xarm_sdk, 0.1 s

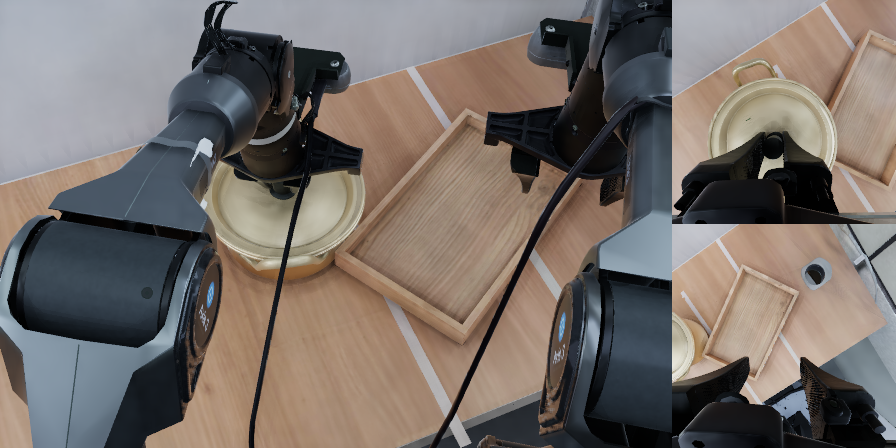R 224 -293 163, 19 -11 -98, -54 -84 -1, 64. L 374 -74 90, 26 -17 -95, -51 -86 1, 23. Camera -123 54 725, 54 -20 -81, -35 -94 0
right.set_servo_cartesian([223.7, -293.5, 163.1, -179.2, -12.6, -32.8])
right.set_gripper_position(591)
left.set_servo_cartesian([374.2, -74.2, 89.8, 179.2, -17.9, -30.6])
left.set_gripper_position(209)

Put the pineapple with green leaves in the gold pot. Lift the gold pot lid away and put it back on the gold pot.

right.set_servo_cartesian([225.8, -297.4, 163.1, -179.7, -12.6, -33.0])
right.set_gripper_position(593)
left.set_servo_cartesian([371.2, -72.2, 79.6, 179.7, -16.4, -31.2])
left.set_gripper_position(387)
